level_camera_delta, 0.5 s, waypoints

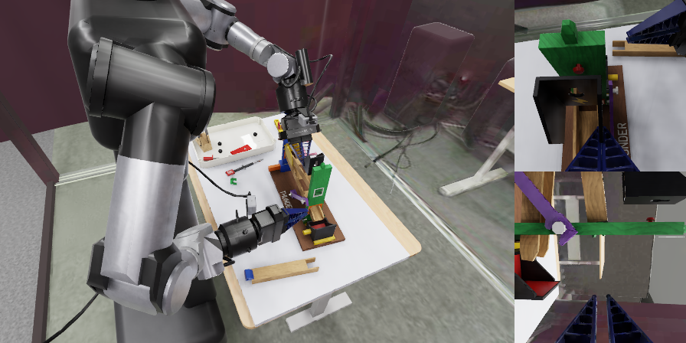R 125 662 480, 86 9 50, 7 -100 6, 12. L 138 622 628, 20 71 -68, -97 3 -25, 3. Camera 821, 0 72 69, 100 0 0

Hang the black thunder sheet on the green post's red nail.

R500500500 L502505491498499503497
